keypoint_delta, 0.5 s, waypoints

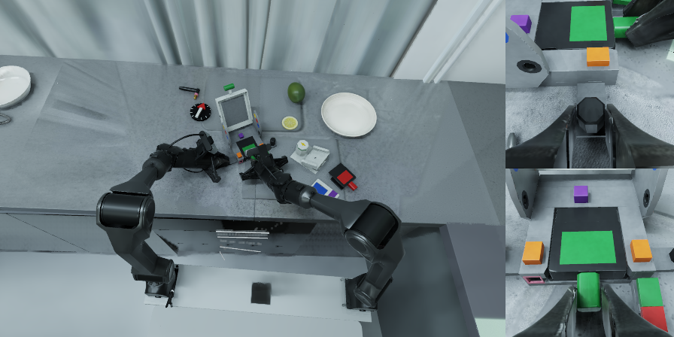R 19 848 478, -33 62 71, 91 -1 43, 17. L -85 849 480, 69 65 33, 43 0 -90, 18. Camera 873, 1 88 47, 100 -1 0

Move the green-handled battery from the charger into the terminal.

R501500496503500502495501498 L500500497497500506500500497
